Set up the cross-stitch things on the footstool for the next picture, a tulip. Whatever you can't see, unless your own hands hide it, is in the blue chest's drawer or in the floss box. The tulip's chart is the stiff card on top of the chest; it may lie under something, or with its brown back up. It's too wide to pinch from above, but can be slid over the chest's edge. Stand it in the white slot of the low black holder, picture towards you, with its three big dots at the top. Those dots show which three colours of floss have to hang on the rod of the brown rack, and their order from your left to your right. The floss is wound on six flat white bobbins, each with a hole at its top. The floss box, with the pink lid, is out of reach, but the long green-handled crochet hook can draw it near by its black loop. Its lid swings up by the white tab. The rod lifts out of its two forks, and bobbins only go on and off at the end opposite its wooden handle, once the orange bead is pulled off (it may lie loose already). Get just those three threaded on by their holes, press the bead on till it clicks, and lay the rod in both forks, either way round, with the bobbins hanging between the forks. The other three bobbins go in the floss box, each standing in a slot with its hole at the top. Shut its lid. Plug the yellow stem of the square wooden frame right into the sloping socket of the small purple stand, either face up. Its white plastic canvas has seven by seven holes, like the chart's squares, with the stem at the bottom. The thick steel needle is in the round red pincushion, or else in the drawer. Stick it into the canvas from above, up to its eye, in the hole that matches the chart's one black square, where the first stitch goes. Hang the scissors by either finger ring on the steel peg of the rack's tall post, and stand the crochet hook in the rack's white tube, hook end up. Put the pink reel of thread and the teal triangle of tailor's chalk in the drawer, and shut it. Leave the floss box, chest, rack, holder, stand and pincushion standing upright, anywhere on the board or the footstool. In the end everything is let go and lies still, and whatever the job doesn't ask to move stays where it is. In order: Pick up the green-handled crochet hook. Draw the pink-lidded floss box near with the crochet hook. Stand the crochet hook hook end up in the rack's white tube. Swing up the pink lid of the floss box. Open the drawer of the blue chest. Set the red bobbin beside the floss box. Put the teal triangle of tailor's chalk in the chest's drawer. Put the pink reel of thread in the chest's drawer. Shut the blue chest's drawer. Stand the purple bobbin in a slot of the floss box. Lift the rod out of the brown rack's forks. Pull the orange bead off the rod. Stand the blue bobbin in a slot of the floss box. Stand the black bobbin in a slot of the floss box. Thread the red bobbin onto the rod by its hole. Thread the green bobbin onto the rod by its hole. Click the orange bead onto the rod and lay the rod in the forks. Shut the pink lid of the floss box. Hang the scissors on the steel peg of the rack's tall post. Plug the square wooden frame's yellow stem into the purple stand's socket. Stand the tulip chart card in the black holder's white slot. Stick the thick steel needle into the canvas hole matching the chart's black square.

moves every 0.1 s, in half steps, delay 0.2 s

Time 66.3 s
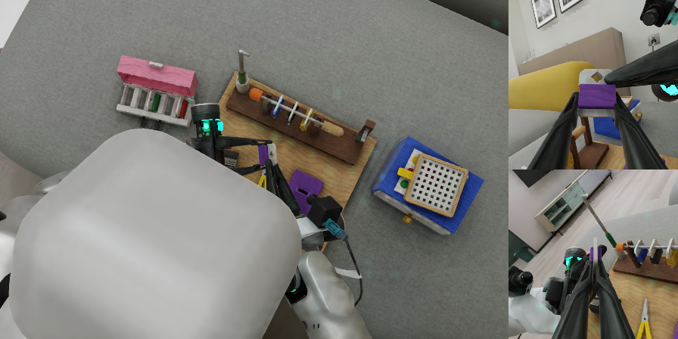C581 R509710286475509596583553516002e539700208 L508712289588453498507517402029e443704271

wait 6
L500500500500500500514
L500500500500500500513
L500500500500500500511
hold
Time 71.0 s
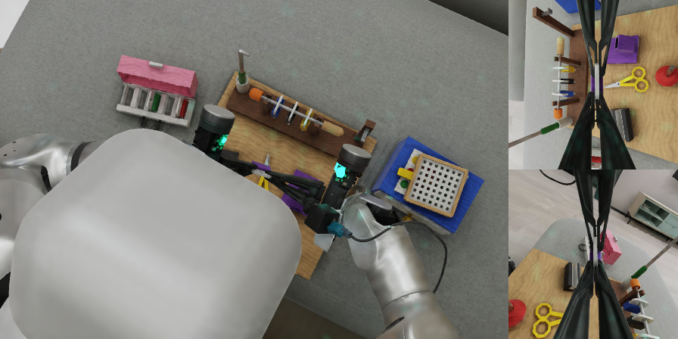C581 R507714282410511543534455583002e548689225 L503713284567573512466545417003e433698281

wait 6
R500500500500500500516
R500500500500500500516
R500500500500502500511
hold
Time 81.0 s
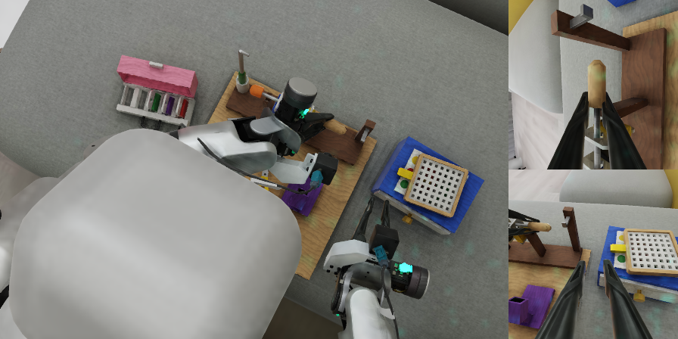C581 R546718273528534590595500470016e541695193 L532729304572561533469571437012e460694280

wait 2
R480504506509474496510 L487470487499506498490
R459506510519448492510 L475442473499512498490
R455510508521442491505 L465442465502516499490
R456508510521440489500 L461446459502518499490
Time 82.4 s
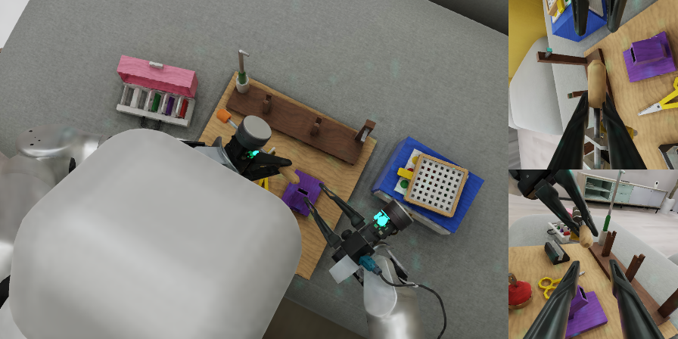C581 R521723277429501570568475569026e544696210 L515723286579560511452571449012e438697284

hold
hold
hold
R488498510501502497500
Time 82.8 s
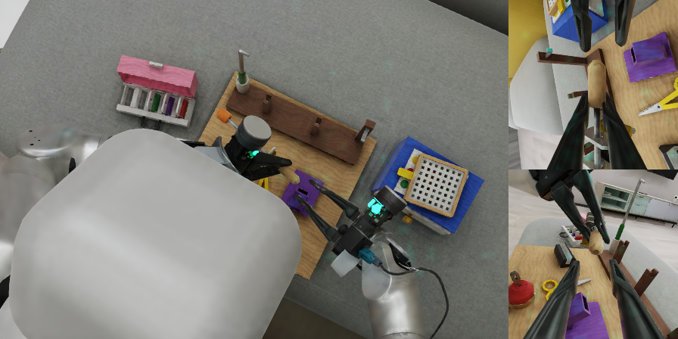C581 R520722278427500568566474571026e544696214 L515723286579560511452572449012e438697284

R475498521
R475496521
R482496519
R489498512
R494500506
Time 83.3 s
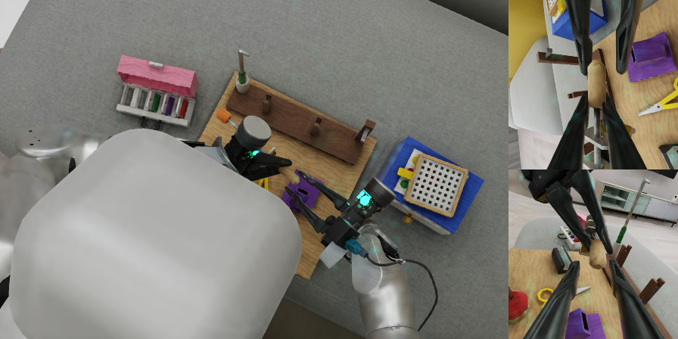C581 R516722282427501569566473570026e542697216 L515723286579560511452572449012e438697284

R498500504499502498474
R498500501499502498474
R499498498500500500487
R500498500501498502487e507494503
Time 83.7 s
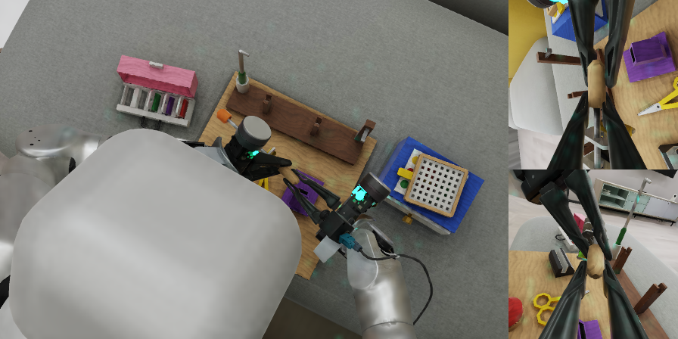C581 R515722283428502569566472570013e542697217 L515723286579560511452571449012e438697284

R500498500501500502487
hold
hold
hold
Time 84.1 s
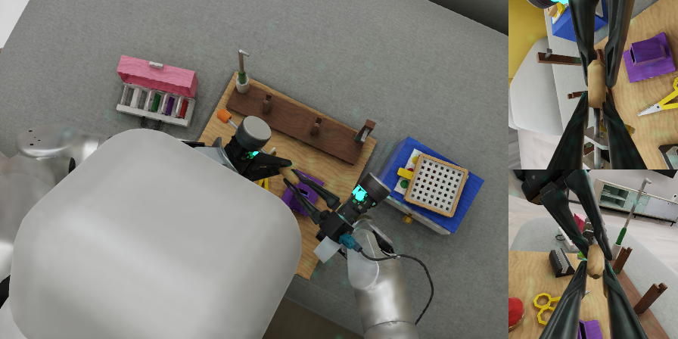C581 R515722283428502569566473570013e542697217 L515723285579560510452572449012e438697284

hold
L500500500498500501515
L500500500498498501515
L501500502500498500512
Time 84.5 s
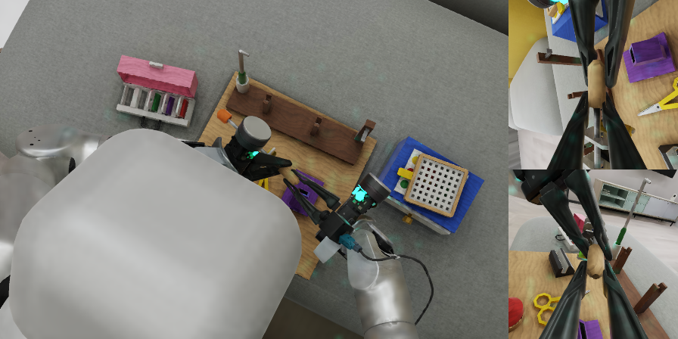C581 R515722283428501569566473570013e542697217 L515723285579560510452571449013e438697284

hold
hold
hold
hold
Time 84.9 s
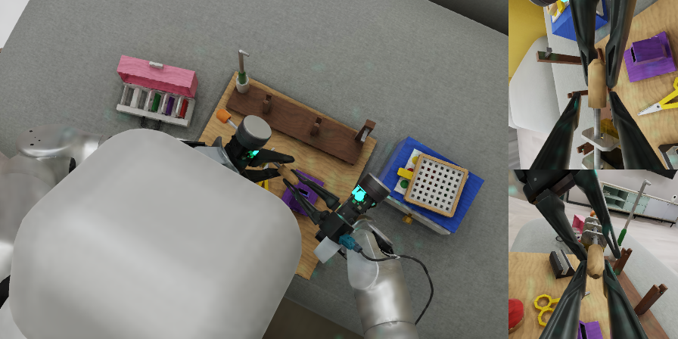C581 R515722283428501569566473570013e542697217 L515723286579561511452571448026e437696284

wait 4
R501502502502498499490 L475482498500502500500
R503502501502496499490 L451464494
L424466509497524481500
L415472520493540464500
L429484520496530476500e427450512
L448500534497526481500e462464511
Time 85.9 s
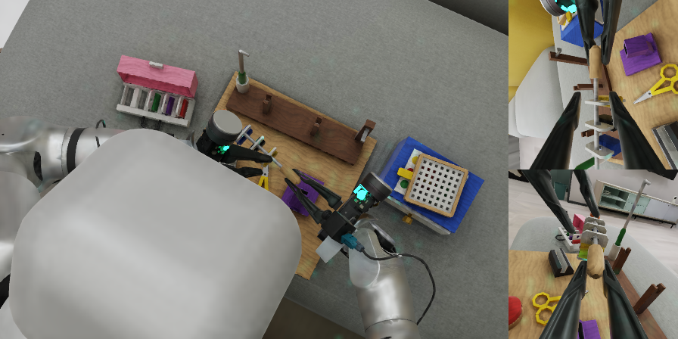C581 R515722283427501569566472570013e542697218 L503716286587549496455576453026e426691286

L463506539497524481500
L462510549497526478500
L465510542497524481500
L475518552496522483500
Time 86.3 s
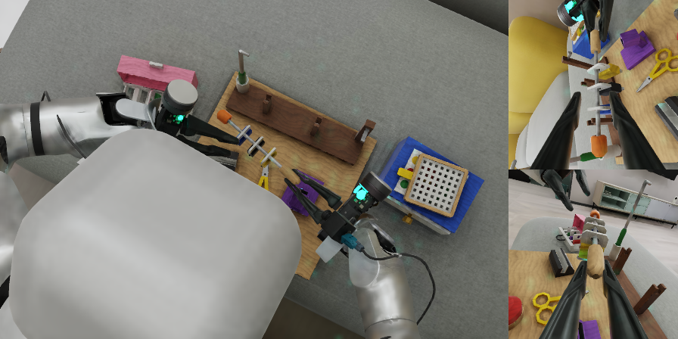C581 R515722283427501568565472570013e543697218 L493716294591533477460582459026e420686288

Re509492506 L481518548497520485500
Re509492506 L489518548497514485500
L486520548496518483500
L493510526499514491500
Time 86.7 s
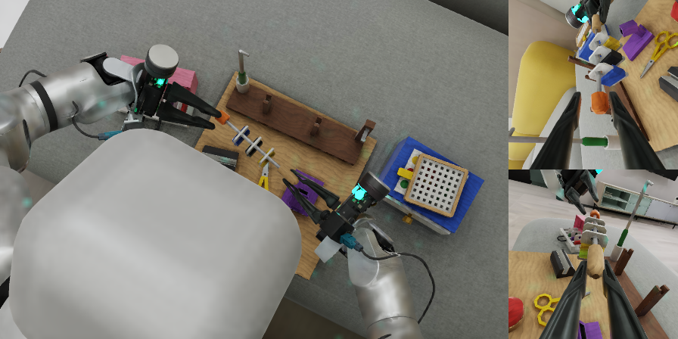C581 R515722283427501568565472571013e543696219 L488719303591523465464585462026e425687290

L499502510e527500504
hold
hold
hold
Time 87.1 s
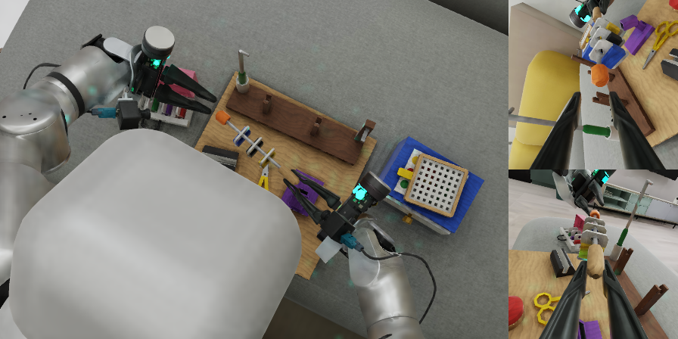C581 R515722283426501568565472571013e543696219 L487721308589517458466587463026e435688291

hold
L511504491498500501500
L524508482
L525508484
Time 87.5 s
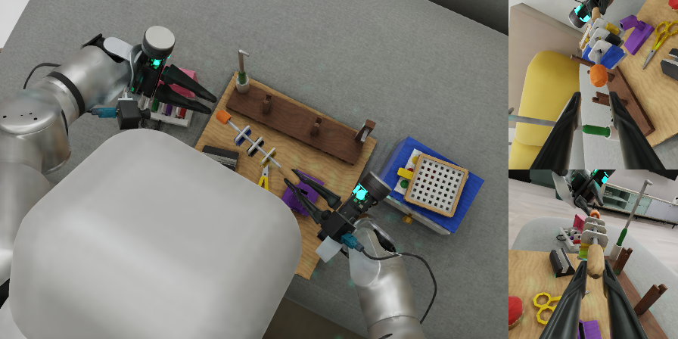C581 R515722283427501568565472571013e543696219 L488721307589517458466587463026e436689291

L521506489
L514504493
L508502495
L503500498499500503473
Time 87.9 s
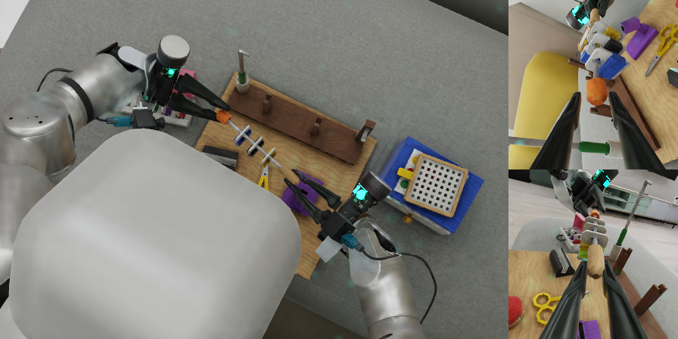C581 R515722283427501568565472571013e544696219 L492722305589517458466586463026e437689291

L500500500499500503473
L498502501500500500485
L498502501500500500485
L500500500500500500485
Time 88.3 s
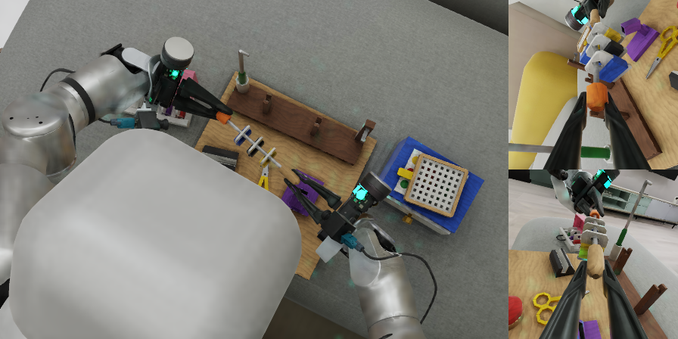C581 R515722283427501568565472571013e544696219 L493722304589518458465586462015e437690291

hold
hold
hold
hold
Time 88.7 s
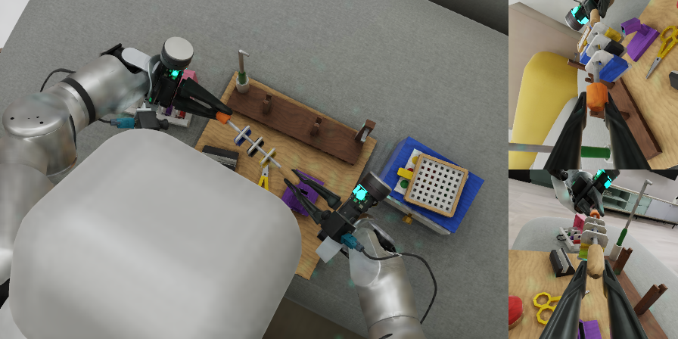C581 R515722283427501568565472571013e544696219 L493722304589517458465586463015e437690291

L495500503
L491500508
L485500514
L485500514
L485500517
L483498518
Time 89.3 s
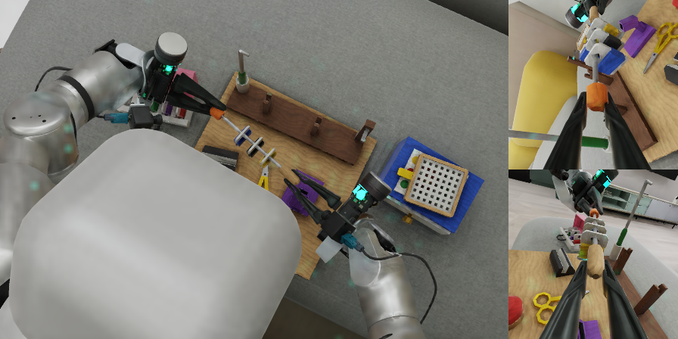C581 R515722283427501568565472571013e544696219 L490723306589518458465586462015e438689291

L490498511
hold
hold
hold
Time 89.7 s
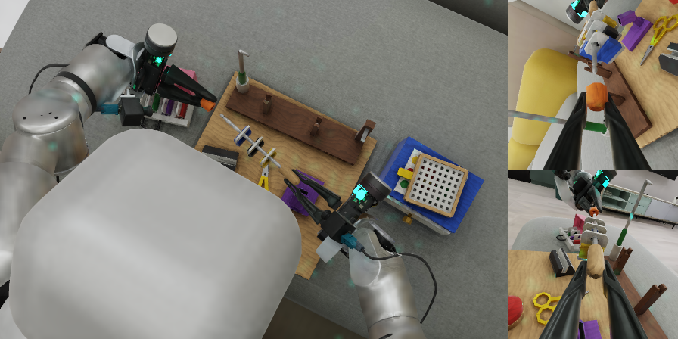C581 R515722283427501568565472571013e544696219 L487723309589518458465586462015e440689291

hold
L488514460476484506490
L475528421454470514490
L460540399439462521490e375520444
L461542397435460521490e402516438
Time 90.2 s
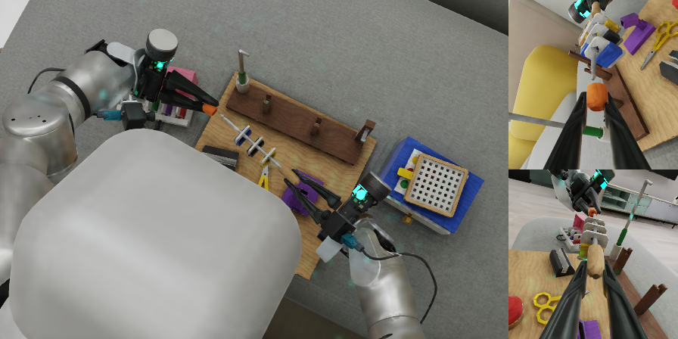C581 R515722283427501568565472571013e544696219 L487724306591516462467582454015e435690289

L469542415438464519490
L479540435444466517490
L489536450446466516490
L491536458446466516490
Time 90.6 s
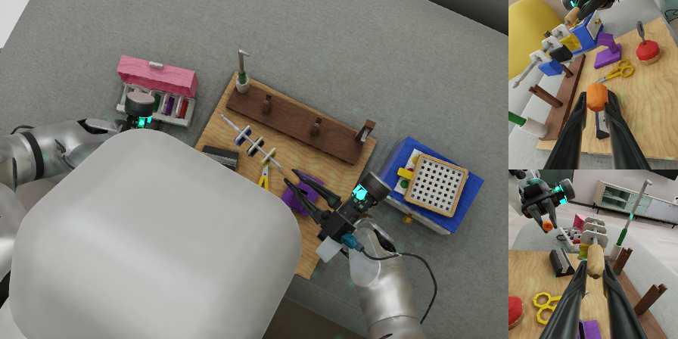C581 R515722283427501568565472571013e544696219 L482732288597516482477548416015e417694278

L500536467446466516490
L503536472445466515490
L502518484471480507490
L499504496494496502490
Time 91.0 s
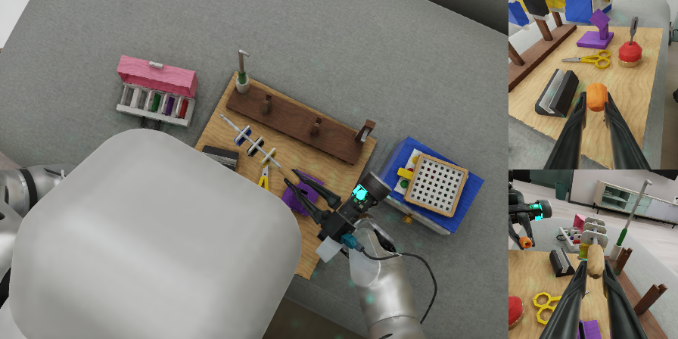C581 R515722283427501568565472571013e544696219 L481741280597526502501503400015e414696270

hold
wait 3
L500520500498502501490
L501540502498504504490
L503532498
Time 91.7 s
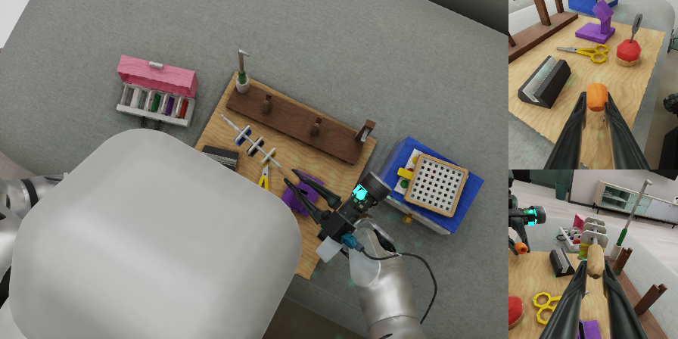C581 R515722283427501568565472571013e544696219 L481742279596527503503500400015e415698269

L502518499
L501508497500502500514
L501502497500502500514
L501500497500500500511
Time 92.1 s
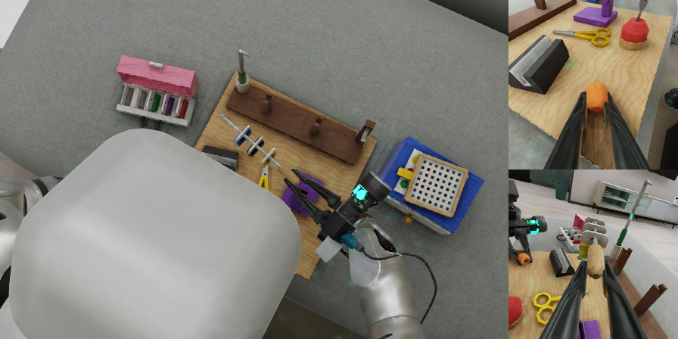C581 R515722283427501568565472571013e544696219 L481748280596528502502499400016e419700268

hold
hold
hold
hold
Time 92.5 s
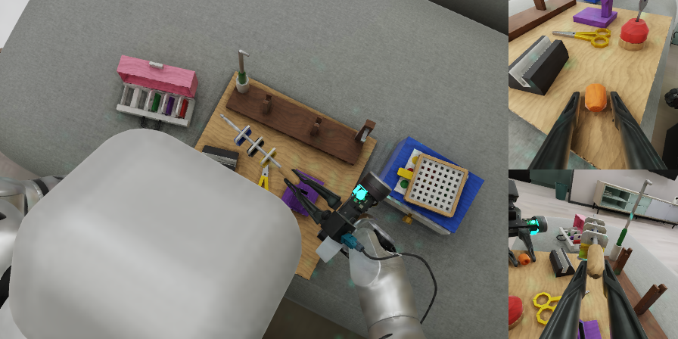C581 R515722283427501568565472571013e544696219 L481748279596528501502500400028e419700268

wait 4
L485486503498494501487
L468472506498488504487
L499450524495464515493
L540432539491440523500
L551422541490436521500
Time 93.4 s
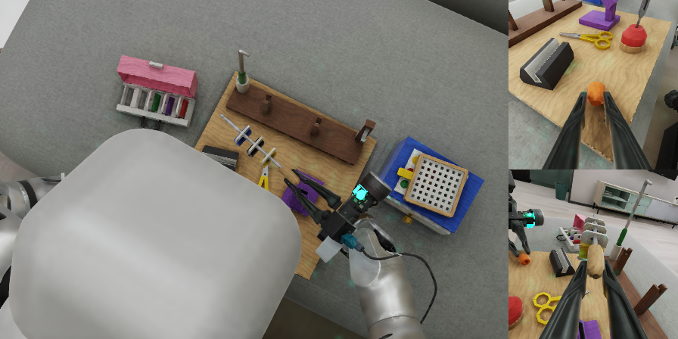C581 R515722283427501568565472571013e544696219 L478743281594532510511498401016e414698268

L552420540490436521500
L554418539489436519500
L556416542490436518500
L537448524496462508500e569530496
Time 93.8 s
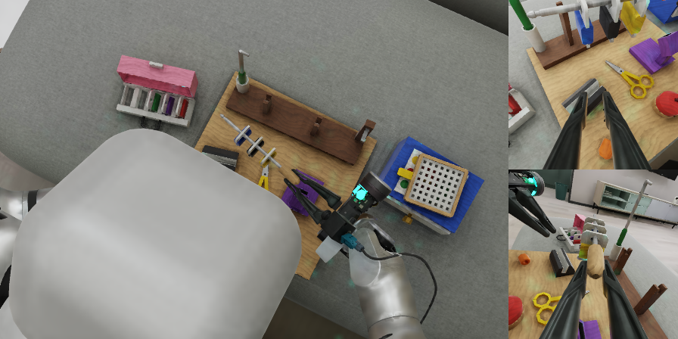C581 R515722283427501568565472571013e544696219 L488728289571551548557498418016e415699265

L518474510497484499500e533514492
L505492504
hold
hold
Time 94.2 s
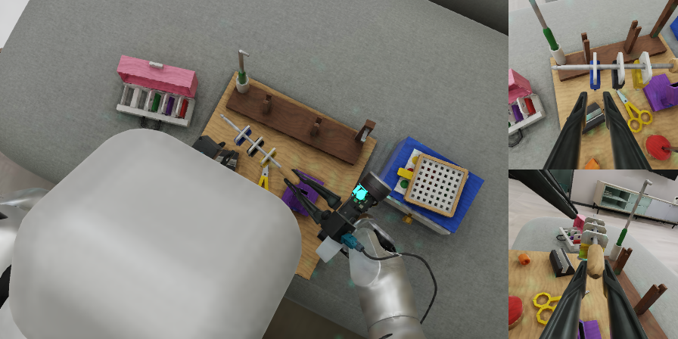C581 R515722283427501568565472571013e544696219 L494720293556556561574500432016e426704265

L508504512
L515510519
L515512519
L513510516e519510474
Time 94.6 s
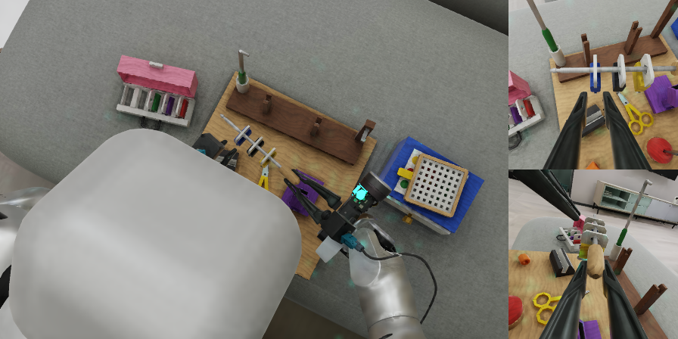C581 R515722283427501568565472571013e544696219 L495721294556556561573500432016e427704265

L507506510e516512466
L502508503
L502504503500500500484
L499500503502500499484
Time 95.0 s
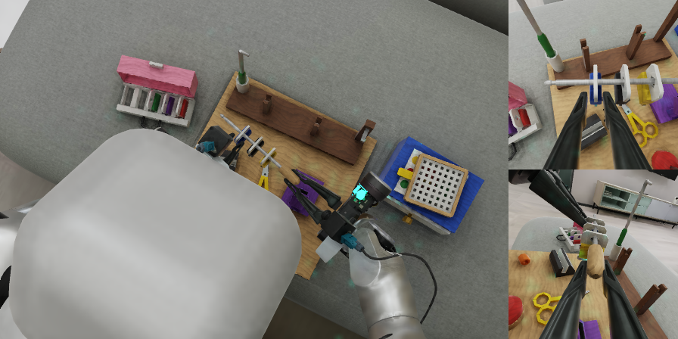C581 R515722283427501568565472571013e544696219 L497723297556556561573500432016e430706262

hold
hold
hold
hold
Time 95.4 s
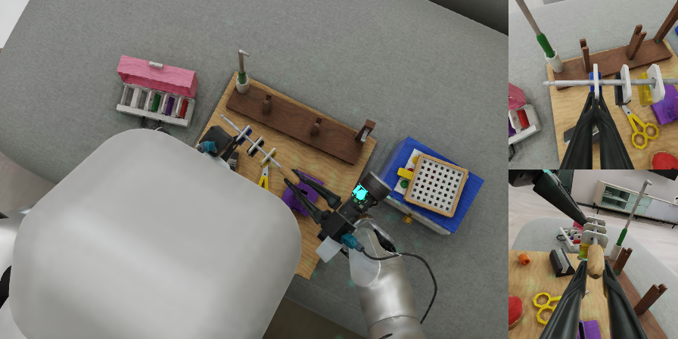C581 R515722283427501568565472571013e544696219 L497723297557555561573500432002e430706262

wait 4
L491500508
L480500518
L473500525
L468500528e484498487
L465500530e483498485
L465500530
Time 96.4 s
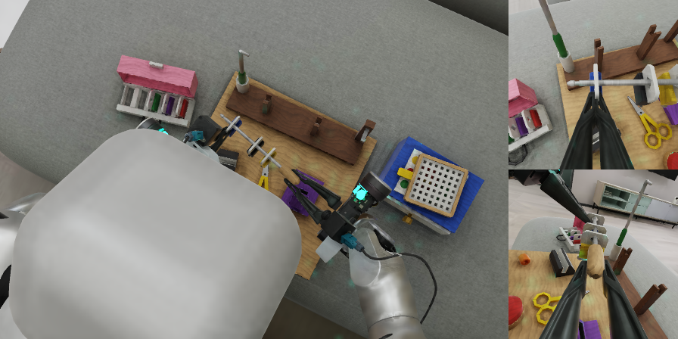C581 R515722283427501568565472571013e544696219 L493723301557555561573500432002e427705262

L441506534501484497498
L416512536501470494498
L398518534500460493498
L387520536500454493498
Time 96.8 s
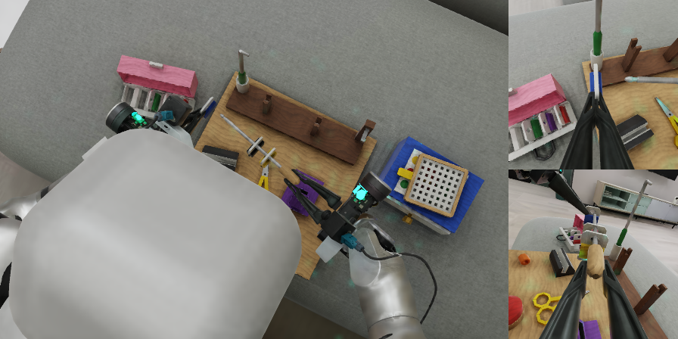C581 R515722283427501568565472571013e544696219 L482724309553554566579498438002e422703259

L397548529498458494498
L414574525501464494498e513508465
L454570514499478496498e526512481
L486556504497490499498
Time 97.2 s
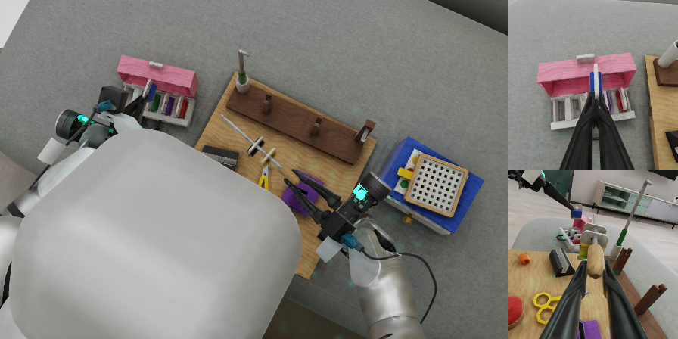C581 R515722283427501568565472571013e544696219 L460731316534550580593494465002e416702253

L499528503
L503508501
L504500499
hold
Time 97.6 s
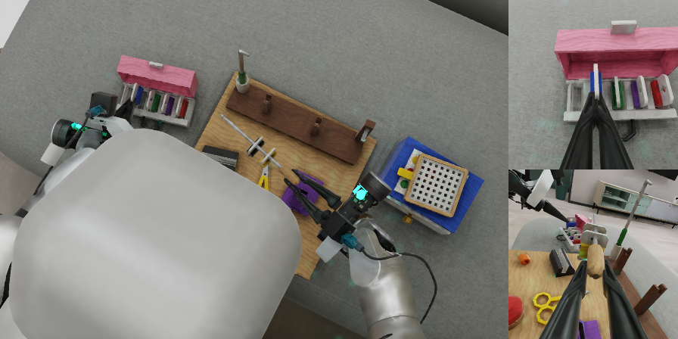C581 R515722283427501568565472571013e544696219 L456740317527551582596493472002e420703251

hold
hold
hold
hold
hold
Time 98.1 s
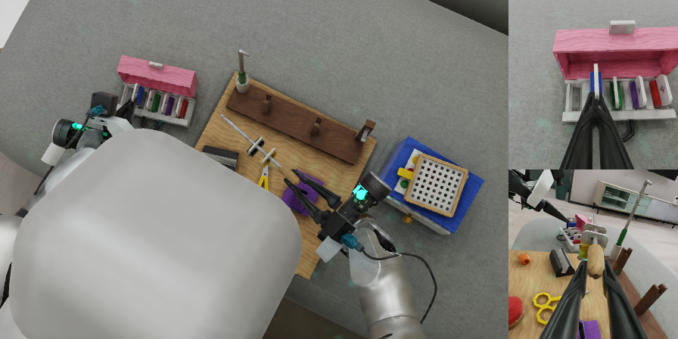C581 R515722283427501568565472571013e544696219 L456740317528551582596493472002e420703251

hold
L499506498499500498498
L501510497498500497498
L500514500
L501518502
L501520502
L503518501
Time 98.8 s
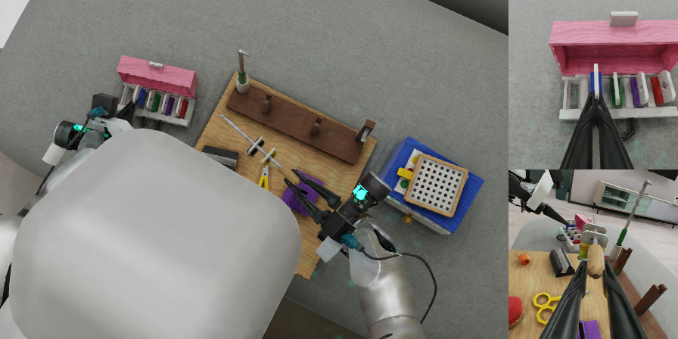C581 R515722283427501568565472571013e544696219 L456743317528551581596491472002e421704251

L502510499500500500514
L500504500500500500513
L500502500500500500508
hold
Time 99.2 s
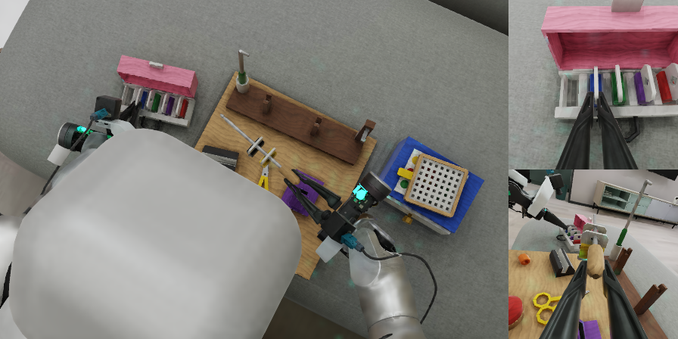C581 R515722283427501568565472571013e544696219 L456746317528551581596491472013e422704252

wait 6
L503484479500504500500
L506470458500506500500
L541460447499516503500
L579452446499526506500
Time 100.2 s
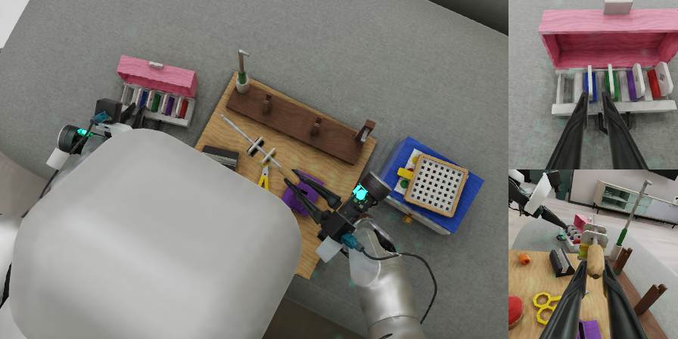C581 R515722283427501568565472571013e544696219 L457743314530551581595491470014e422704250

L592448447500528507500
L595448448500528507500
L596446449501528504500
L596444449501528504500e547516495
